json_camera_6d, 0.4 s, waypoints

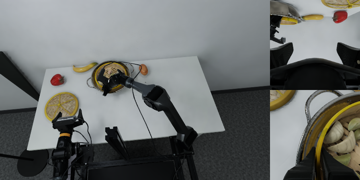R -210 -10 1030, -55 26 80, 27 -85 46, 8. L -347 123 822, -13 -71 69, -99 14 -4, 100. Camera 949, -2 -49 -87
{"right": {"position": [-0.210, -0.010, 1.030], "rotation": [-0.792, -0.466, -0.394, 0.268, -0.846, 0.461], "gripper": 0.008}, "left": {"position": [-0.347, 0.123, 0.822], "rotation": [0.069, 0.691, 0.719, -0.989, 0.143, -0.042], "gripper": 0.100}}

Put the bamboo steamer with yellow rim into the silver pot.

{"right": {"position": [-0.209, -0.011, 1.031], "rotation": [-0.797, -0.464, -0.387, 0.269, -0.846, 0.460], "gripper": 0.019}, "left": {"position": [-0.354, 0.118, 0.822], "rotation": [0.087, 0.723, 0.686, -0.984, 0.168, -0.053], "gripper": 0.058}}
